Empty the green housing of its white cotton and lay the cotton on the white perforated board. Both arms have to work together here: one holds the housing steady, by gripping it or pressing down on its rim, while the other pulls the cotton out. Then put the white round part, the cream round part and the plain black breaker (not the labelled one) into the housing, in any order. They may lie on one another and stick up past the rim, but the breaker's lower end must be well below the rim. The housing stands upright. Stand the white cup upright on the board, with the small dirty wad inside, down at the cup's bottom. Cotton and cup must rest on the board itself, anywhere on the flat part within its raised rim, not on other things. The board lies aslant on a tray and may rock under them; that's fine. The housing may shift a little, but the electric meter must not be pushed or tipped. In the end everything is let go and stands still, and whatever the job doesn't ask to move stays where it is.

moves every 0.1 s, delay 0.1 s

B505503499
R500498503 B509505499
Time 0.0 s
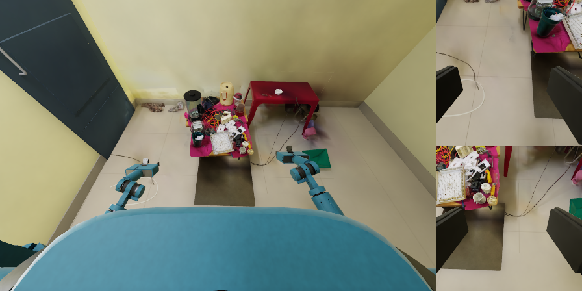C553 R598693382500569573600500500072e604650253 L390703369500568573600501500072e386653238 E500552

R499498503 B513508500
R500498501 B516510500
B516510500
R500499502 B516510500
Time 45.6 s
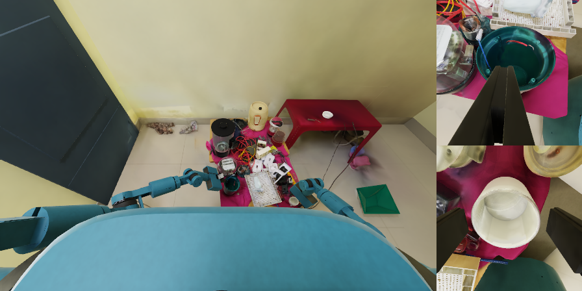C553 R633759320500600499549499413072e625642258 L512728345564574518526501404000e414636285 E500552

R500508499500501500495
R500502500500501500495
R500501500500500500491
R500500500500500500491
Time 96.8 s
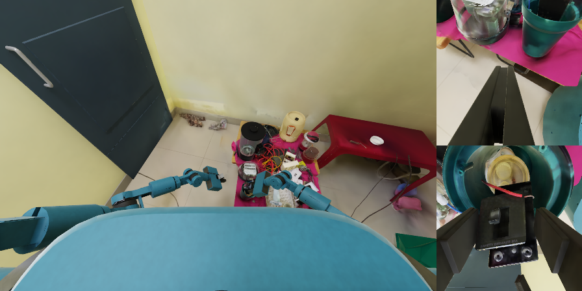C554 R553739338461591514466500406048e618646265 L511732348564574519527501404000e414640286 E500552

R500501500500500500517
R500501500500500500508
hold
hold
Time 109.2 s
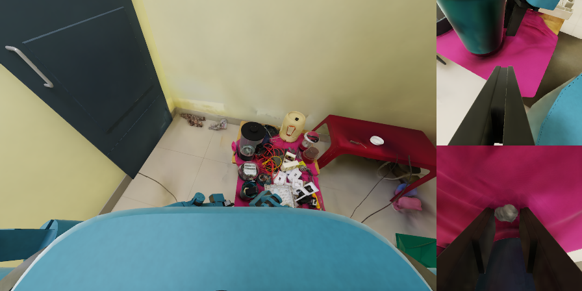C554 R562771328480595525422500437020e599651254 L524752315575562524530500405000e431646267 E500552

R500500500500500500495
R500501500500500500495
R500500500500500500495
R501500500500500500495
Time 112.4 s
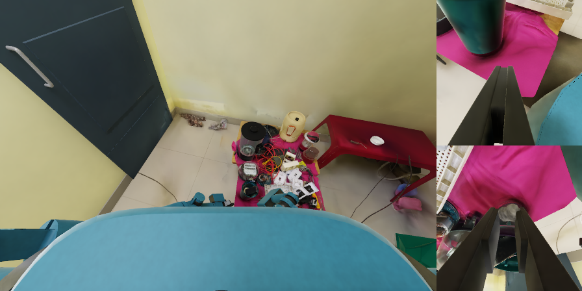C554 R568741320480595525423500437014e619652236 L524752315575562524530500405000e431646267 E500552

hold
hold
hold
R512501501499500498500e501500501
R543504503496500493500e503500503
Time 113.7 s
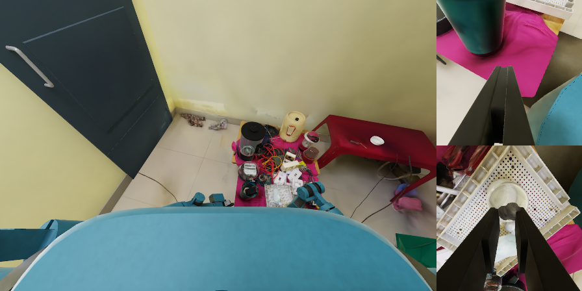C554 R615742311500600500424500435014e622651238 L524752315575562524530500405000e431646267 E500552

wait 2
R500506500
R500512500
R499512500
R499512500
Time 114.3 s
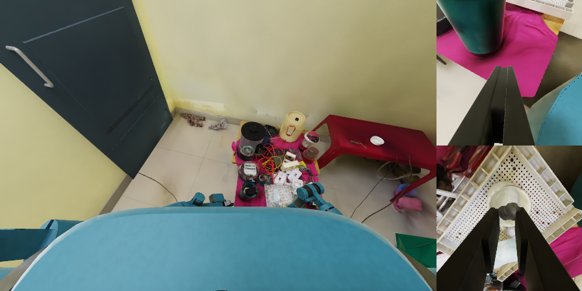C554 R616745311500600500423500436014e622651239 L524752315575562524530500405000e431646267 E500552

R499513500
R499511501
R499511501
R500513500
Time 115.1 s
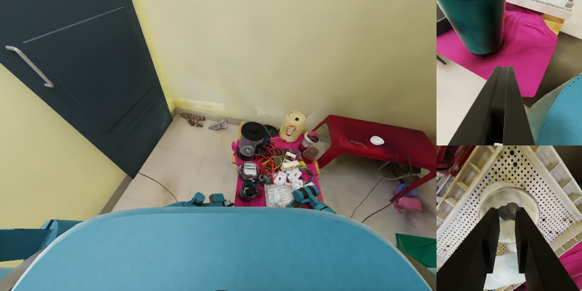C554 R616755311500600500423500436014e620652241 L524752315575562524530500405000e431646267 E500552

R500509501
R500509500 Le498499505
R500509500 Le498499506
R500506501500500500514
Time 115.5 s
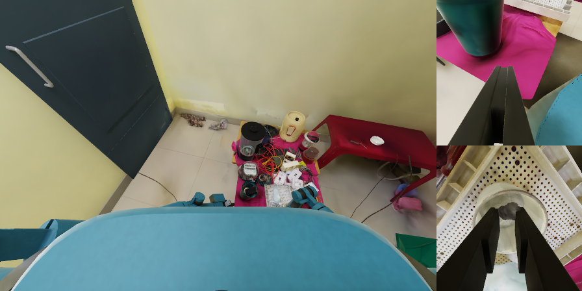C554 R616759312501600500423500436014e619652243 L525751315575562523530500405000e431646267 E500552

R500501501500500500507
hold
hold
hold
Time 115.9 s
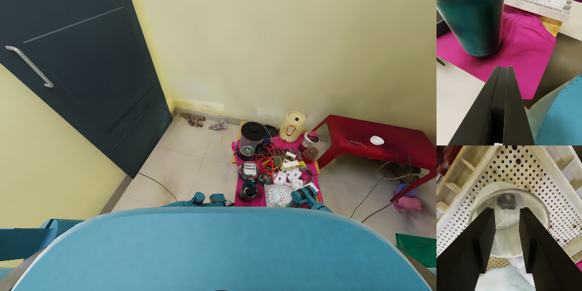C554 R616759312501600500423500436021e618652243 L525751315575562523530500405000e431646268 E500552

hold
hold
R501495500
R502489501
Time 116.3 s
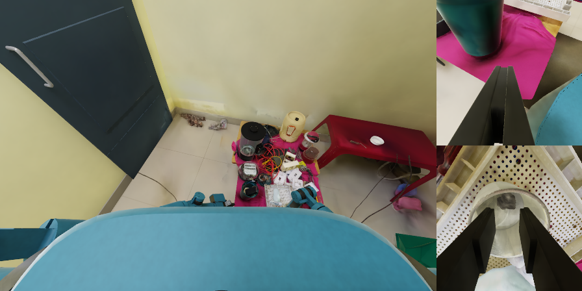C554 R615758313500600500423500436021e619652243 L525751315575562523530500405000e431646268 E500552

R503489501
R502488500
R500487500
R500489500
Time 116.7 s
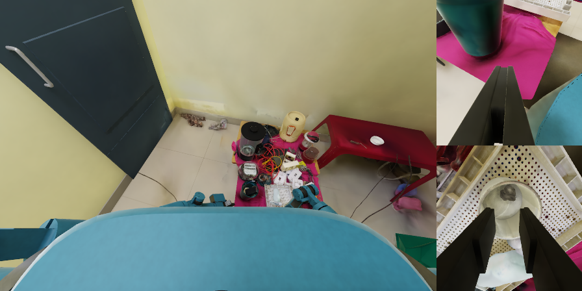C554 R615752313500600500424500435021e620651242 L525751315575562523530500405000e431646268 E500552

R500488500
R500487500
R501488500
R501489500 L500500500500500500540
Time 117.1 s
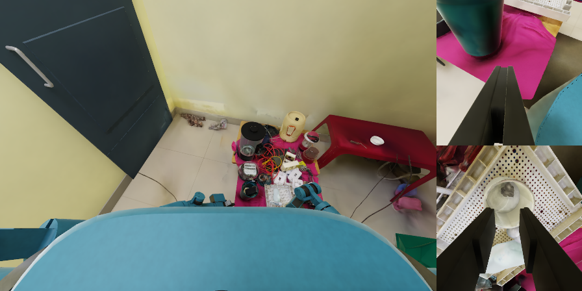C554 R615747313500600500424500435021e621651240 L525751315575562523530500405000e431646268 E500552

R500490500 L500500500500500500540
R500491500 L499501499500500500540
R500492500 L500500499500500500534
R500493500 L500500500500500500518
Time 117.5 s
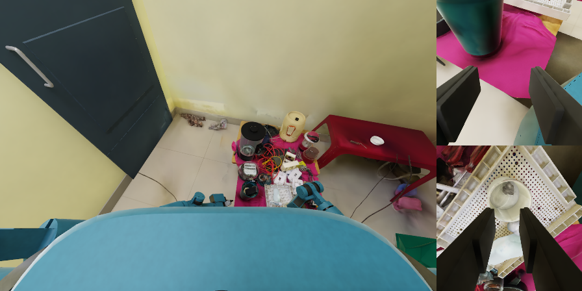C554 R615743313500600500424500435021e622651240 L525751315575562524530501405056e431646268 E500552

R500494500
R501494500
R500494500
R500495500
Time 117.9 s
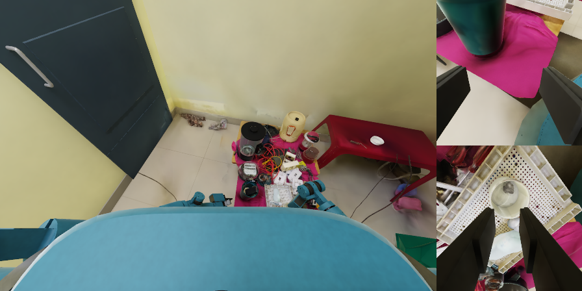C554 R615740313500600500424500435021e622651239 L525751316575562524530501405059e430646268 E500552

R501495500
R501497500
R500497500500501500539
R500497500500501500539
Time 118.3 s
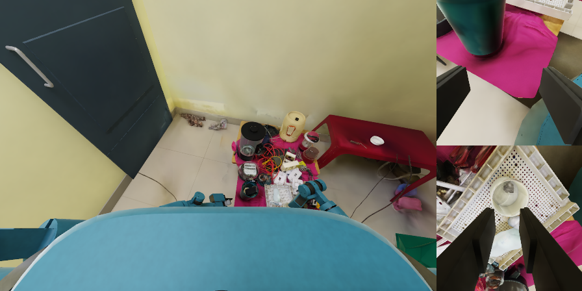C554 R615738313500600500423500436034e623651239 L525751316575562524530501405059e430646268 E500552

R500497500500500500526
R500497500500500500511 Le501498505
R500498500 Le501498505
R501498500
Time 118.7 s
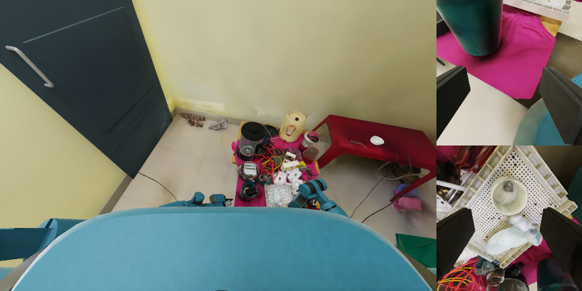C554 R615737313500600500423500436060e623651239 L525751315575562523530500405059e430645269 E500552

R501498500
R500498500
R500498500
R500498500
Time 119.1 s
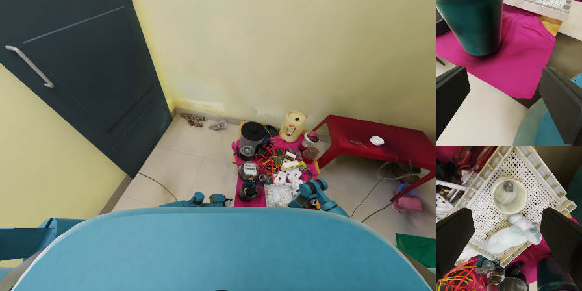C554 R615736313500600500423500436060e623651239 L525751315575562523530500405059e430645269 E500552

R500498499
R501498500
R501498500
R500498500
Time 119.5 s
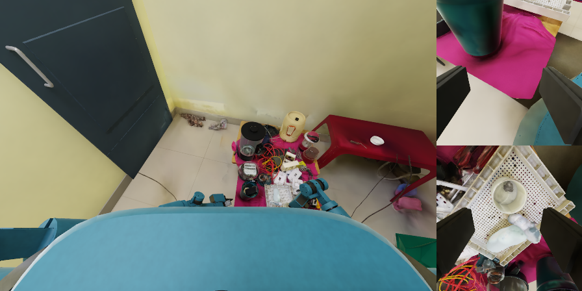C554 R615735313500600500423500436060e623651238 L525751315575562523530500405059e430645269 E500552

R500498500
hold
hold
hold
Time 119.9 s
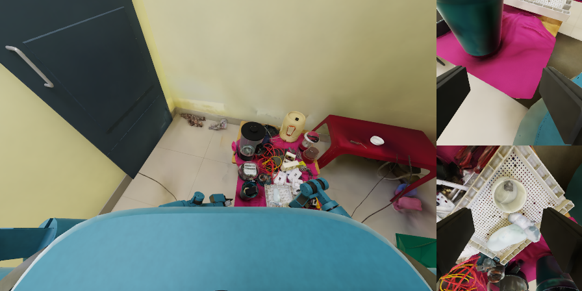C554 R615734313500600501423500436060e623651238 L525751315575562523530500405059e430645269 E500552

hold
hold
hold
hold
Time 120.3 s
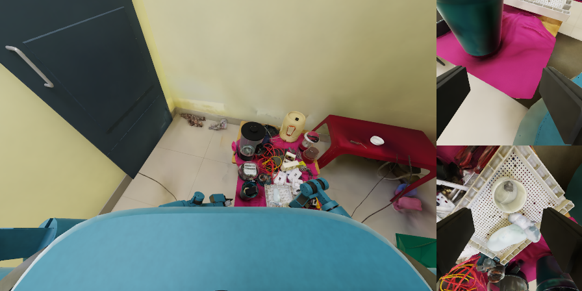C554 R615734313500600500423500436060e623651238 L525751315575562523530500405059e430645269 E500552

hold
hold
hold
hold
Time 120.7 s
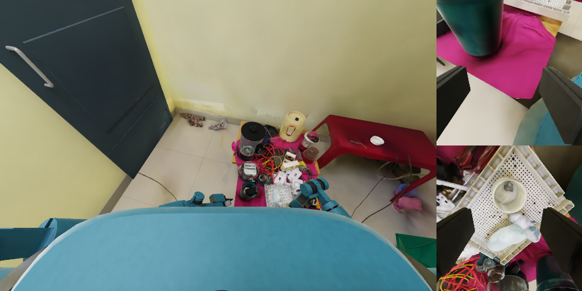C554 R615734313500600500423500436060e623651238 L525751315575562523530500405059e430645269 E500552

hold
hold
hold
hold
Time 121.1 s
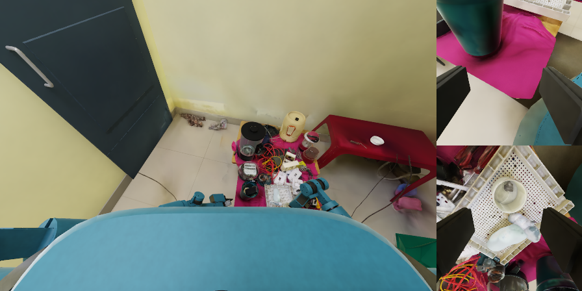C554 R615734313500600500423500436060e623651238 L525751315575562523530500405059e430645269 E500552

done
